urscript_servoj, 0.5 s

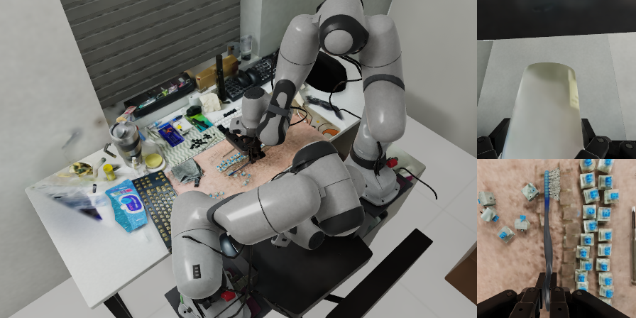R joints 38 22 -1 -150 5 171 -57, 335 -115 25, -1 0 -100, 100 -3 -1, 9. L joints -120 61 27 -126 80 146 -1, 192 -39 -83, 84 -7 -54, 9 100 0, 80. Camera -364 530 1176, 49 -40 -77, -63 -78 0
servoj([0.6673, 0.3786, -0.0193, -2.6175, 0.0885, 2.9850, -1.0001]) # right
rq_move(228) # right
servoj([-2.0900, 1.0620, 0.4643, -2.2066, 1.3978, 2.5436, -0.0203]) # left
rq_move(24) # left

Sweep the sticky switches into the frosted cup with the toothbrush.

servoj([0.6631, 0.3643, 0.0209, -2.6955, 0.1102, 3.0681, -1.0005]) # right
rq_move(255) # right
servoj([-2.0905, 1.0567, 0.4640, -2.2131, 1.3857, 2.5375, -0.0109]) # left
rq_move(141) # left
